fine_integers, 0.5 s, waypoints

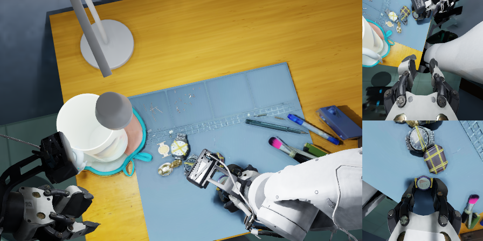R 257 -132 14, 22 28 -93, 78 -62 0, 41. L 224 128 218, -14 -70 -70, -79 -34 51, 31. Camera 217 -24 826, 23 -3 -97, -12 -99 0
25715,-13195,1429,-26468,-12799,-4837,4074,22379,12825,21815,20796,-11185,2888,3087

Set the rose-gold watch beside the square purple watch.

25967,-13357,3209,-26485,-12778,-4825,2182,21345,10885,21067,20449,-10789,2587,3051
